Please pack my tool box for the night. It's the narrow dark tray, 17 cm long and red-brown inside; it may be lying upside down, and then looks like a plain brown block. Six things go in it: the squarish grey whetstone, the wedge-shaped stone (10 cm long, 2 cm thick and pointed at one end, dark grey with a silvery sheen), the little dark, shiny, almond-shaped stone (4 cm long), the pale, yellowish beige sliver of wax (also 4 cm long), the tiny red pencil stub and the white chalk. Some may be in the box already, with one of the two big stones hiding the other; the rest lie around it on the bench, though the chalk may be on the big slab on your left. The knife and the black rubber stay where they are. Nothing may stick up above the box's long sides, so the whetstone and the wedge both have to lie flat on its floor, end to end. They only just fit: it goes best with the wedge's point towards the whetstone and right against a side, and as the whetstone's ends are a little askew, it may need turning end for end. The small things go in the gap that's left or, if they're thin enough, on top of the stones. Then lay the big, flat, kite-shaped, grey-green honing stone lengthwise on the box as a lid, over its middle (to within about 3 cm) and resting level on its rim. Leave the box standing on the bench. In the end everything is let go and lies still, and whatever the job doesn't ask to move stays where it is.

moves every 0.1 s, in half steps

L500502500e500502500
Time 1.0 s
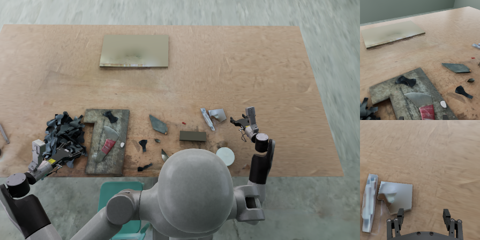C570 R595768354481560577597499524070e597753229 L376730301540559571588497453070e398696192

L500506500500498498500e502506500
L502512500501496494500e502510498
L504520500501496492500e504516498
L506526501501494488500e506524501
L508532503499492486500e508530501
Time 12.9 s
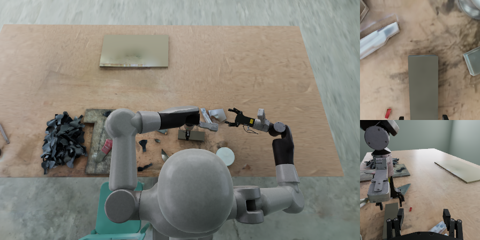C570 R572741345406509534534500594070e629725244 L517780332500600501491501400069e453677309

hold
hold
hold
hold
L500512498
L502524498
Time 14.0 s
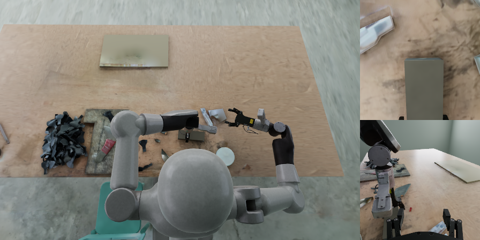C570 R572741345406509534534500594070e629725244 L518792331500600501491501400069e455684309

L498520498
L500510498498500502476
L500504498498500502476
L500502498500502500485
L500502498500500500488
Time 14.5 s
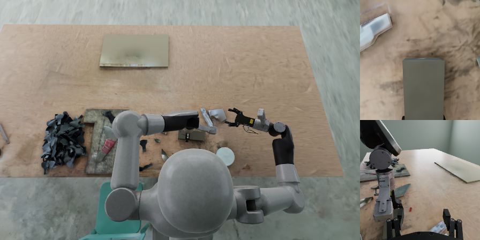C570 R572741345406509534534500594070e629724244 L517793331499600500491500400059e456684309

L500502498500500500488
L500502498500500500487
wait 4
L498492498
L498482498
L498458498499500494490
Re510480505 L500438498497500488490
Re514476505 L496434504497498468490
L492436503497498449490
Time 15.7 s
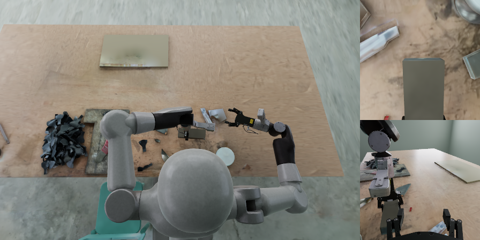C570 R572741345406509534534500594070e630722245 L517782331516599499491500400059e443680307

R482496494502494502500 L480440504494494439490
R467492489502488502500 L482440504494494435490
R430490477501478506500e495502526 L478448502494494435490
R399488466503468508500e486510537 L478452500494496435490
R383502461503464510500 L478458500494496435490
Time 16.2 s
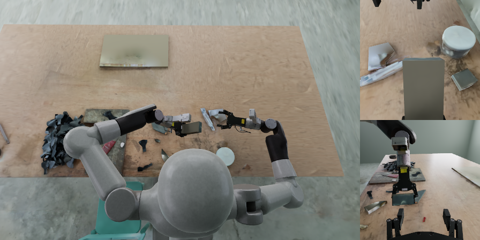C570 R556740339401505516516499599070e627725250 L514768333569572496494501400059e411686295

R381514462501464510500 L480462502496494433490
R388516473499474508500 L475470508496492435490
R397510486501486506500 L473476509494492437490
R402504491500494504500e483506527 L475484510496494437490
R404500495e488502525 L477488510498494438490
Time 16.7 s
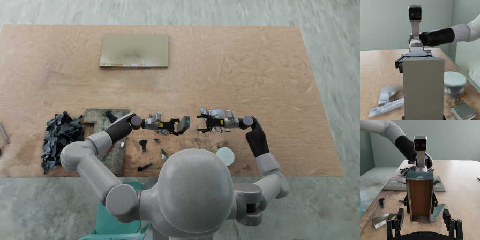C570 R529743335400501500500499600070e618734259 L508759334598518499498501400059e402701285

R434500494 L485498507496496455490
R456500494 L492502503497498474490
R482502496 L498496504499498486490
R494502495
L502496502
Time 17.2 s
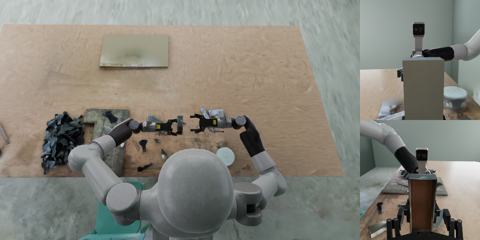C570 R521743334400500500500499600070e616735261 L507759334600501500500499400059e405710284

L502496504
L502496504
L500496502
hold
hold
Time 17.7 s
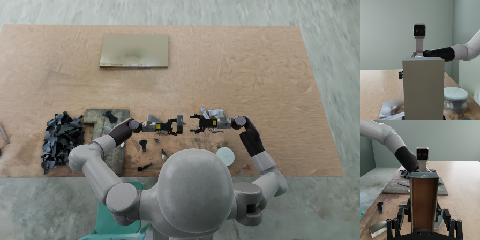C570 R521743334400500500500500600070e617734261 L507759335600500500500499400059e405710285

hold
R488498501
R476498502502500498500
R460498500
R452496499
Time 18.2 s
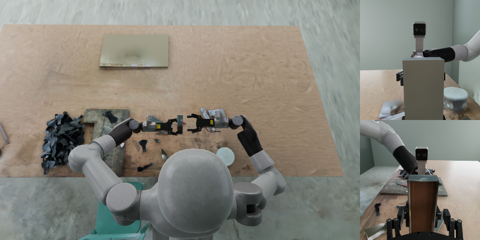C570 R516743334400501500500499600070e615735263 L507759335600500500500500400059e405710284

R454496498
R458498498
R464500499
R466500499e491500513
R474500497e495498512
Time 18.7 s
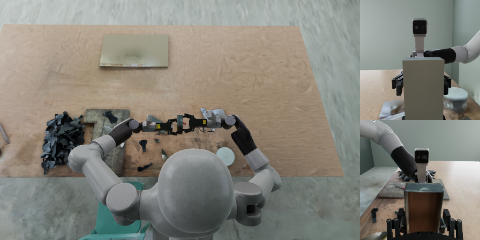C570 R507743334400501500500499600070e612737265 L507759335600500500500500400059e405710284

R482498498
R492500499502500500475
R496500500502500500475
R498500498500500500483
R498502500500500500487
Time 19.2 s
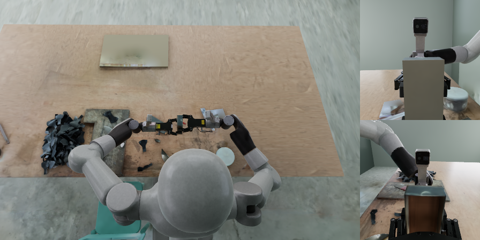C570 R505742334400501500500498600059e611737266 L507758335600500500500500400059e405710284

R498502500500500500487
R500502500500500500487
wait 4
L502500500500500500514
L502500500500500500512
L502500500500500500509
R500496500
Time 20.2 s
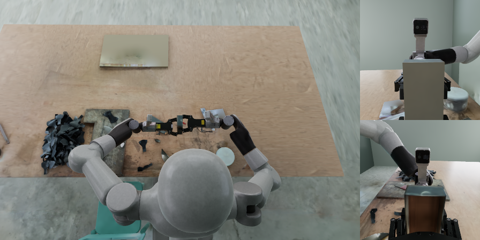C570 R505743334400502500500498600059e611737266 L507758335600500500500500400069e405710284

R500496500
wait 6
L484500498
L470500499
L438502502
L413502506
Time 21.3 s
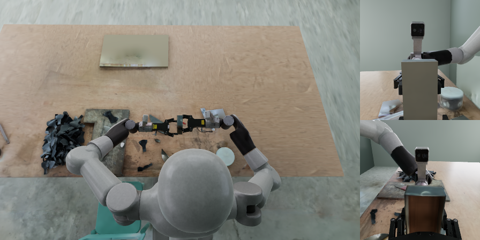C570 R505743334400501500500498600059e611737266 L499757333600499499499500400069e402708282

R500502500499500494490 L391502509501496514500
R498504498499500486490 L385496509502496522500
R501510494500502462490 L379484506501498532500
R501514492499504444490 L379484500500500540500
R503514490500502436490 L375480504502498544500
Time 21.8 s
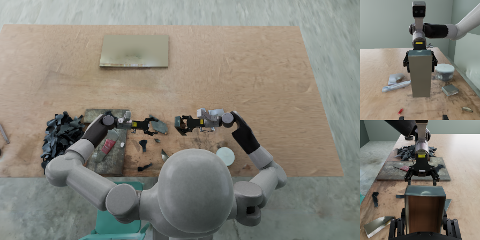C570 R505746333404527502502500600059e615731268 L473757334597523499499499400069e392698272

R503522490500502434490 L373484504502498544500
R503530492502502434490 L375490504502498542500
R501536492502502434490 L377498504502498542500
R495548491500500436490 L379504506502498542500
R495556491498500436490 L379508508502496540500
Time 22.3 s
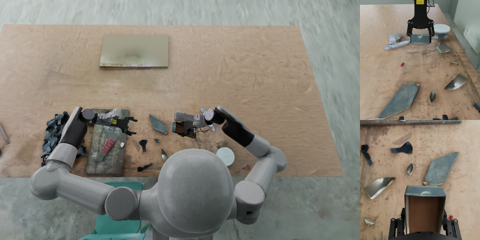C570 R507759330443582503506501600059e609718287 L439757334578562498498499400069e386687262

R497572492498500434490 L411506507501496528500
R495580493498500434490 L441504506500496518500
R497592494496500437490 L468504503501498510500
R519608510501504426490e341328587 L484502500
R526604521506504438490e358390557 L492502499e502486502
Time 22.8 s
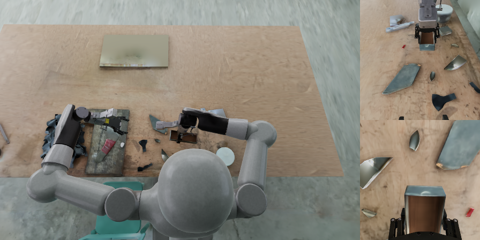C570 R505781325488599497508504600059e588697306 L429757334570571500500500400069e385685260

R526590527510502459490e393452528 L494502499e502486504
R510556517506498484490 L496498502
R502536504
R502522502 L496502500
R502514500e486484503 L496502500
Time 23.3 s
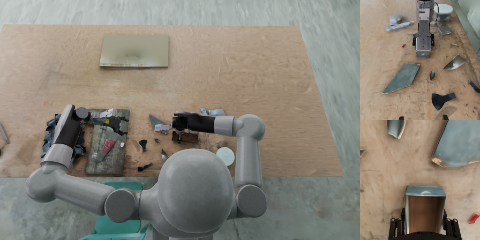C570 R507792328500600499508501600059e575692309 L429758334570571500500500400069e385684260

R500508502500500500514e486480503
R504502504502500498511
R504502502502500498509
hold
hold
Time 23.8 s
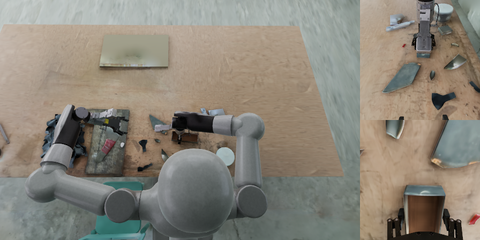C570 R507793328500600500508500600068e573690309 L429758334570571500500500400069e385684260

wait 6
R500486500
R500474500
R493446493500502504500
R488428483499506506500e516448498
R470434455503516514489e531478495
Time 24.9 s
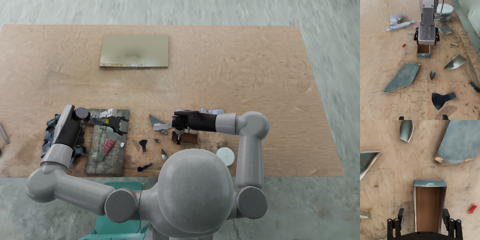C570 R505782325497600500513500599067e576684309 L429758334570571500500500400069e385684260

R460448434506526517489
R451466405502542518493
R444472390504556517500
R445482382507576513500e455464504
R454492377507590507500e479672486
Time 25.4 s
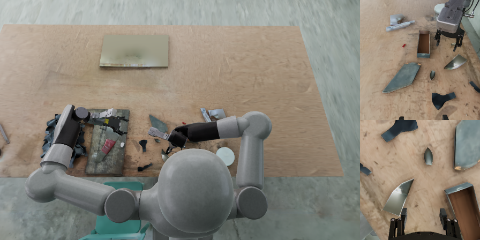C570 R492775308483598507546501589059e577682309 L429758334570571500500500400069e385684260

R470518393504580500500e469680489
R468538390494580503500e449638489
R480540418490544501500e453562491
R489530467496506500500
R498516500
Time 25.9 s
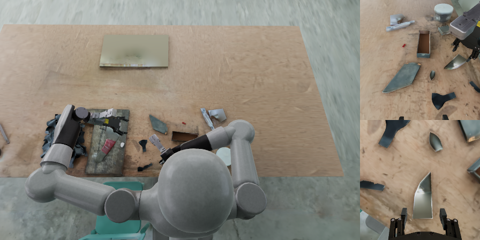C570 R486782293487598517579500561059e569704307 L429758334570571500500500400069e385684260

R500506498
hold
hold
R498508500
R498516502
R498530502
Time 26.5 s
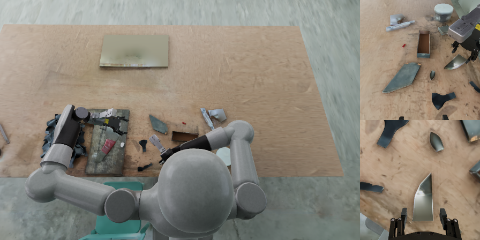C570 R485784293487598517579500561059e568706307 L429758334570571500500500400069e385684260

R496538504
R498534502e494506499
R498526502
R498516504
R500510500
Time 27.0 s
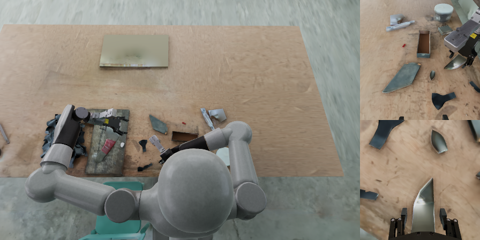C570 R485791294487598517579500561059e567707307 L429758334570571500500500400069e385684260

R500506498498500500467
R500502500498500500467
R500500500500500500478
R500500498500500500487
R500500498500500500487
R500500500500500500486
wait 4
R500484500
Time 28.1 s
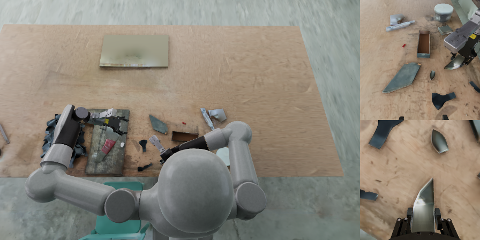C570 R485791294488598516579500561040e568707307 L429758334570571500500500400069e385684260

R500466500
R514444517500490502490
R533432535500480502490
R566446567502468502490
R586462583504456502490
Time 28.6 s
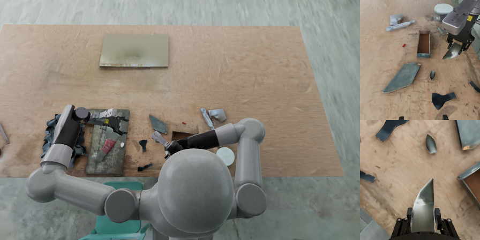C570 R491780298484598512567502574040e578699308 L429758334570571500500500400069e385684260

R605480595504454500490e623456472
R606488593502454500490e612476461
R612502593502454498490
R610510593500454498490
R594514569498462498490e544436478
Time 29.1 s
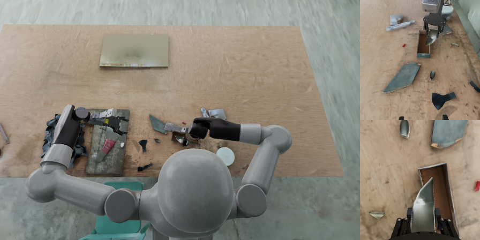C570 R512778319477597507532501595040e602694300 L429758334570571500500500400069e385684260

R596514566499464494490e528418485
R574506549501476494490e517438490
R543498528503490494490e509468495
R511496511
R500498504
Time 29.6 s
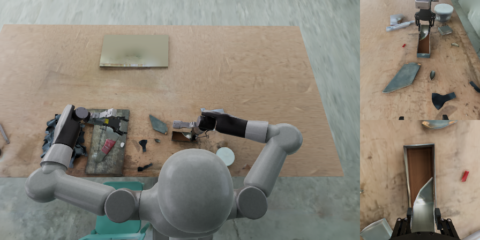C570 R525780327479598503516500599040e606684298 L429758334570571500500500400069e385684260

hold
hold
R502508500
R502518500
R502528498
R502534498
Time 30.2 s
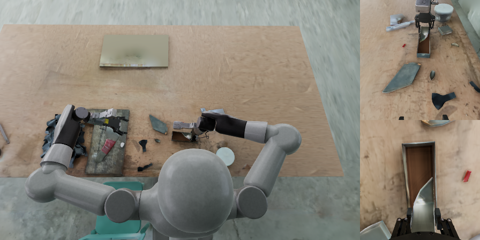C570 R525784327479598504517500599040e605685298 L429758334570571500500500400069e385684260

R502526498
R502516500e491490505
R503506506e494480503
R511498511
R511498511
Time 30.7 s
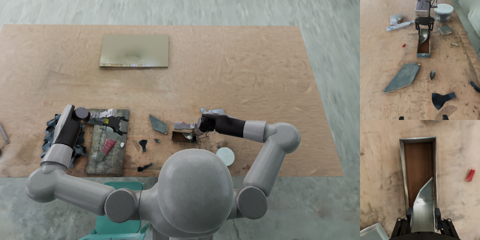C570 R526787327479598503516500599040e604684299 L429758334570571500500500400069e385684260

R507500509
R505500507
R504498504
R502498504500502500514
R502500502500502500508
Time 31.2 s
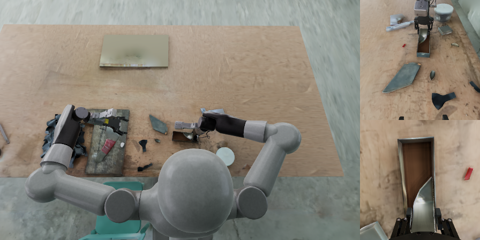C570 R527787328479598503517500599045e605684299 L429758334570571500500500400069e385684260

R502500502500502500505
hold
hold
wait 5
R496488500
R492474499
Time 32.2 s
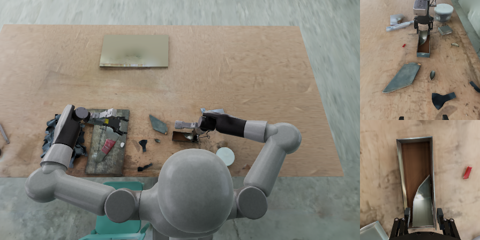C570 R527785328480598503518501598048e604684299 L429758334570571500500500400069e385684260

R460462496502504500480
R431456491502508500480
R395464484500508500487
R377474482498510498500e406510541
R368484477498510500500e388506539
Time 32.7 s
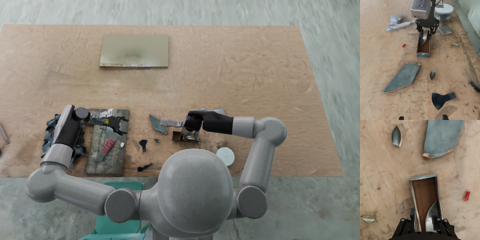C570 R509777326481598504528501596029e593686305 L429758334570571500500500400069e385684260

R369488481502510498500
R371498479500510498500
R369506479498510498500
R393522486500510498500e385500501
R415534488500506500500e406508493
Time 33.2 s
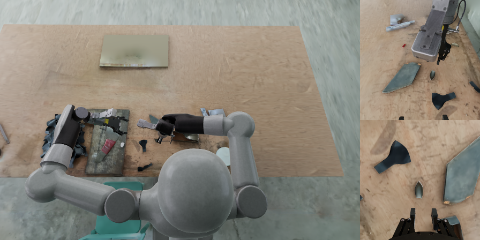C570 R475778322483598506539501592029e562688309 L429758334570571500500500400069e385684260

R458534496
R480530496
R496520500
R498508496
hold
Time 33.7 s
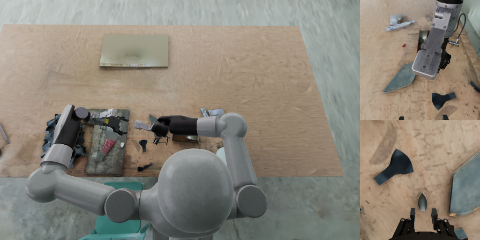C570 R472783322484598506540501592029e556690308 L429758334570571500500500400069e385684260

hold
R498510500502504500500
R496520500502508500500
R494532495498506498500
R494538499498506498500
R494534499
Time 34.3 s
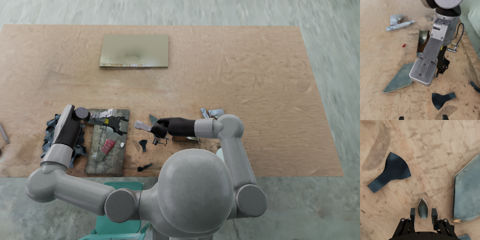C570 R471789322485599507545500589029e553694308 L429758334570571500500500400069e385684260

R496526500
R498516498
R498512498
R498506500500500500478
R498502500500500500478
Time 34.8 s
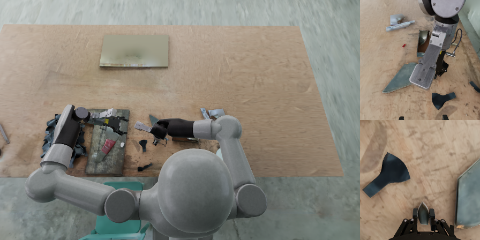C570 R470792322485599507545500589019e552696307 L429758334570571500500500400069e385684260

R500502500500500500487
R500502498500498500491
R500502498500498500491
R500502500500500500491
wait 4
R500488500
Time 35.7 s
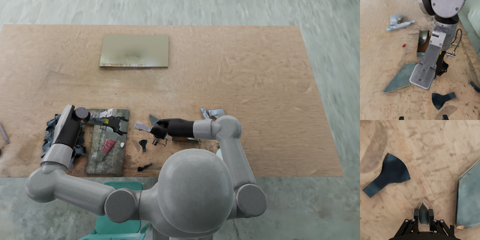C570 R470792322484599507545501589017e552696307 L429758334570571500500500400069e385684260

R500474500
R508450503502502500490
R515432508502506502490
R549440515502518502490
R580452520502528500490e588480509
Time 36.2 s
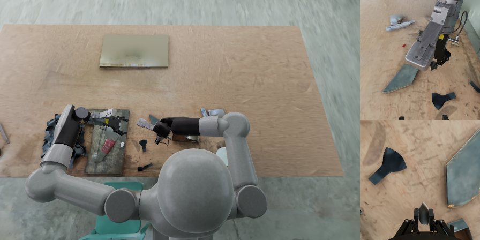C570 R477781322486599509553500585017e561689309 L429758334570571500500500400069e385684260

R604472524502534500490e606496502
R611486521500538502490
R611502519498538502490
R607510520500536502490e600524480
R579512514500524500490e576532481
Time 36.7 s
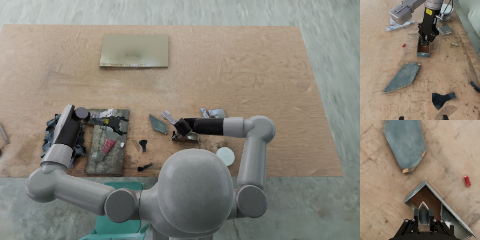C570 R504781327489599513577500564017e585690307 L429758334570571500500500400069e385684260

R548512505498516502490
R518502504500508502490
R506498505
R498496502
R498496502
R498496502
R498496502
R498496502
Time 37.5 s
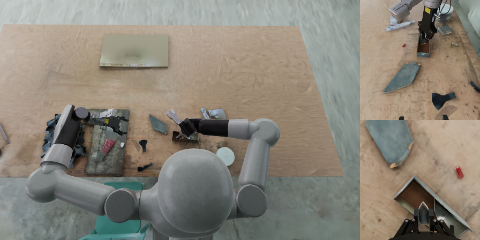C570 R508782328489599513580501560017e590693306 L429758334570571500500500400069e385684260

R500496502
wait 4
R500510500
R500520500
R500538496
R501548494e501546494
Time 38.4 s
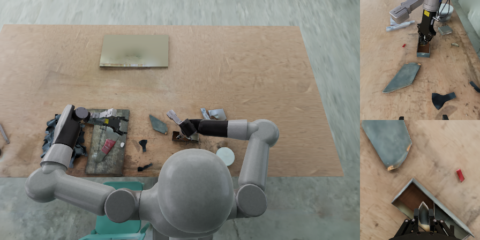C570 R508785329489598514580500560017e590694305 L429758334570571500500500400069e385684260

R507540495e507546493
R509528495
R512512501
R514504503
R514502503
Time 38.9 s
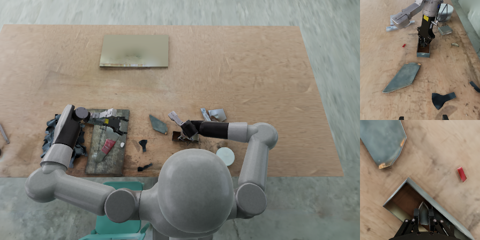C570 R510790329489598514580501560017e591700304 L429758334570571500500500400069e385684260

R512502503e513516491
R504498498500510500490e509518493
R499496490498522502490
R497492488498526502490
R501490492500530500490
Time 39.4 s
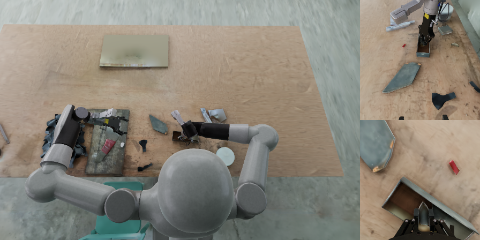C570 R512789328491598515587501549017e593702303 L429758334570571500500500400069e385684260

R501496494500518500490
R496500496
R498502496
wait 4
R502502498500514500490
R506504497500528500490
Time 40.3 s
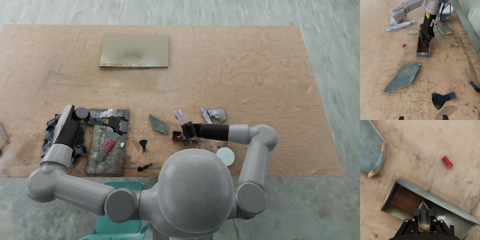C570 R513789328493598516594501534017e593703303 L429758334570571500500500400069e385684260

R511504491498528500490
R513504489498524500490
R513502493500514500490
R511500495
R506500499
